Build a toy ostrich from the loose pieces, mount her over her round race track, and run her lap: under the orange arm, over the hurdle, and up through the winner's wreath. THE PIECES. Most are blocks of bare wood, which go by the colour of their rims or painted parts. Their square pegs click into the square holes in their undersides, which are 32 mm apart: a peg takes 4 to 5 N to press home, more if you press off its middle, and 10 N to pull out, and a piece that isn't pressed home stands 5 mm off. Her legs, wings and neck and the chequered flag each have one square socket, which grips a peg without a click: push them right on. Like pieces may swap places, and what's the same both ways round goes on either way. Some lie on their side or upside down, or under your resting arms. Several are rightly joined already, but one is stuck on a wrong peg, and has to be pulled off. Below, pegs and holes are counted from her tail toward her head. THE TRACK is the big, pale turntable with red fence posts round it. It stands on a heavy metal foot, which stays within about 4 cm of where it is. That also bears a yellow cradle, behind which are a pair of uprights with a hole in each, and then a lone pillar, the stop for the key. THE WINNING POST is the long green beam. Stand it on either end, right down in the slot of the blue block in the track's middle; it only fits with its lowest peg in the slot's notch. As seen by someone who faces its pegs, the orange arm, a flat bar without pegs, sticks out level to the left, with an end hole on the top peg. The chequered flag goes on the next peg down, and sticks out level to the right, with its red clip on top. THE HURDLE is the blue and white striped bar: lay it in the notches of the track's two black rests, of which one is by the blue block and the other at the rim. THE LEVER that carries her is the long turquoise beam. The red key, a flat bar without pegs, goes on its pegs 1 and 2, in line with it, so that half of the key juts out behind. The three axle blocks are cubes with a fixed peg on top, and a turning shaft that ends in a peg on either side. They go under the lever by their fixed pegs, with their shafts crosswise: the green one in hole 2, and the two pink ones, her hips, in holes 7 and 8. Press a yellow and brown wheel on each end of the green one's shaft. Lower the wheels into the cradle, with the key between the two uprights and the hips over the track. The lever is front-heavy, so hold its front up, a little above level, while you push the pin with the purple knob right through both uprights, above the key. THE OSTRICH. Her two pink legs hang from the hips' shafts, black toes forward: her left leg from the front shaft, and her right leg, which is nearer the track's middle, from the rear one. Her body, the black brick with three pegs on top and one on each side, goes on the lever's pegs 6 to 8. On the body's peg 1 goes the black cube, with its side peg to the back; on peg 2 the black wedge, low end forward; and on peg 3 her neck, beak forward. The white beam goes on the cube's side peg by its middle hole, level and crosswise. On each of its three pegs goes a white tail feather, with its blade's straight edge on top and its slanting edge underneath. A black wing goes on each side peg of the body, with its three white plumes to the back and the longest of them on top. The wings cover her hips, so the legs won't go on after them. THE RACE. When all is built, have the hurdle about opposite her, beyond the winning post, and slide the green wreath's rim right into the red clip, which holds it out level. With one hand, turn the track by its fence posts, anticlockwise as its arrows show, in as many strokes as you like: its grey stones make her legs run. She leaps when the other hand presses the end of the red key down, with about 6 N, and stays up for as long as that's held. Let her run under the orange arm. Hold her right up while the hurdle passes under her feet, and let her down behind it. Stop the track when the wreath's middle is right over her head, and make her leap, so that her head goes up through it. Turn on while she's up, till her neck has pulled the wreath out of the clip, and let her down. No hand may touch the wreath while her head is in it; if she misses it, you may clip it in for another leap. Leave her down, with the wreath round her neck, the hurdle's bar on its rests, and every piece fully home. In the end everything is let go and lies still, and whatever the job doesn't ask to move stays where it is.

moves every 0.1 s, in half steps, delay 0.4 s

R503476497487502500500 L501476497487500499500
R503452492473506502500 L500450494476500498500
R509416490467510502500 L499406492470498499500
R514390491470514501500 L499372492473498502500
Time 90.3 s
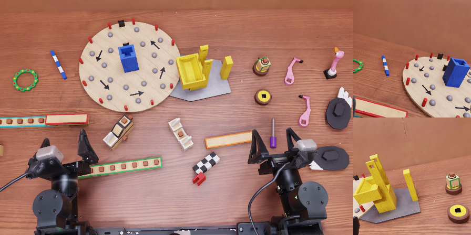C571 R564672307484510598596523513091 L438672304485510598597481517091

R518390491470518499500 L496370491469498503500
R519394493467518497500 L497374493467498504500
R521394492467520493500 L498376494468500506500
R521394494469520490500 L496376495470500505500
R521394494470520488500 L496378495468502506500
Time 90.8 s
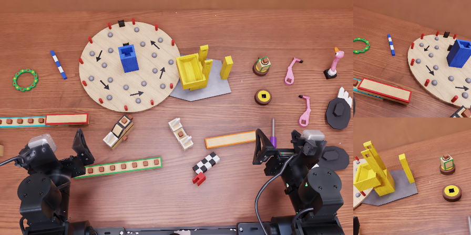C571 R564662303487540591597525503091 L438663301485541590596484523091

R524394495471522485500 L497380497469502508500
R525396497472520483500 L496384500471504509500
R525398499475518479500 L494390500471504509500
R523412498482516481500 L495404498478504508500
R520426497489514483500 L495418498486504508500
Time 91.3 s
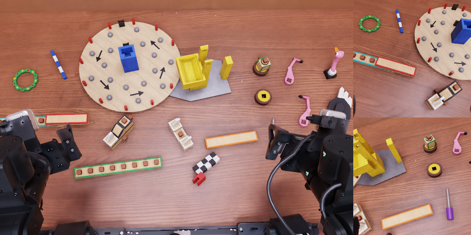C571 R567642298500570571598514487091 L438641296486572568596492528091

R518452497498512490500 L495446498497502508500
R514470503506510493500 L495466504505502507500
R510484503507506495500 L497478499507502506500
R509486501505504496500 L497480499506504504500
R506486500506504498500 L497480499506504504500
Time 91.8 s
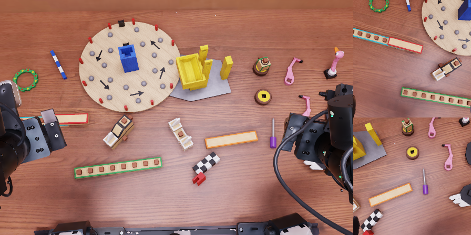C571 R570630297512581558598501480091 L437629296486584552596498528091

R506486500506504498500 L499480498506504504500
R506486500506504498500 L499482498506504504500
R506486500 L499482498506502504500
R506486500 L499482498506502504500
R506486500 L499482498506502504500
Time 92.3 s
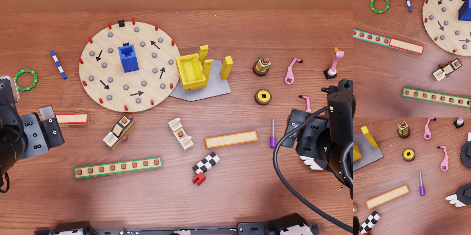C571 R570629297513580558598500478091 L437628296486584553596499528091

R506486500 L497482499506502504500
R506486500 L497482499506502504500
R506486500 L499482498506502504500
R504490500 L499482498506502504500
R502496499 L497482499506502504500
L497482499506502504500
L497482499506502504500
L499482498506502504500
L499482498506502504500
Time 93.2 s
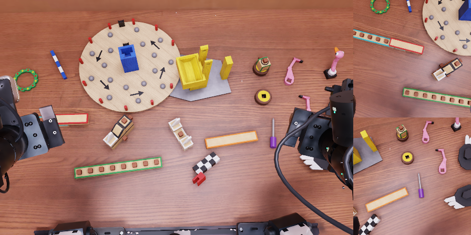C571 R571628297515579560597499477091 L437628296486584553596499527091

L497486499
L499486498
L499486498
R503516503493490498490 L481512505497488499471
R505532509489482498490 L464536512492476495471
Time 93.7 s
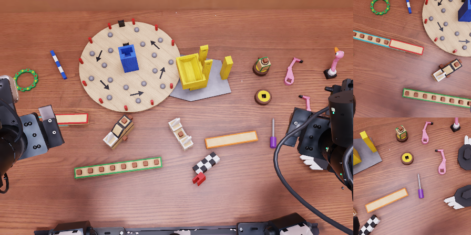C571 R571628297515579560597499477091 L437628296486583553596499527091

R501532508489482498495 L469538509492478495486
R493552522485482499500 L471542513491478493500
R493568537485484501500 L466542517493474492500
R495586544481488501500 L460548519492470490500
R494570530483488500500 L471540515493478492500
R494570530484490502500 L471540515494478489500
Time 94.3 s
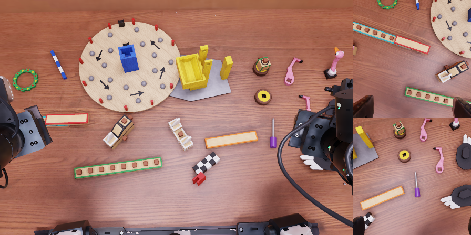C571 R572631299514580558598497481082 L433632297482586549593499536063

R497574537486490503500 L466544517494474489500
R499588543482492503500 L461554521493470488500
R496572529482492503500 L474544516494478489500
R497572527484492504500 L471542515493476488500
R498574535487490505500 L466546517495474487500
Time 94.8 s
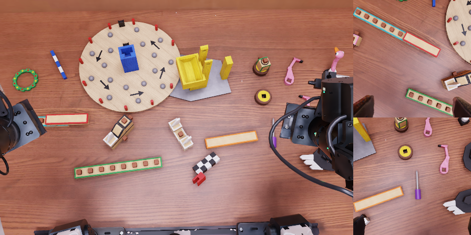C571 R573644307513584552599494484082 L425641300478589541585496553063

R500590540482490504500 L459558522492470486500
R497574527482490504500 L473546514493478488500
R498574524484490504500 L473546514495478487500
R499574530487490505500 L467548519495474487500
R501592536483490506500 L459562522492470484500
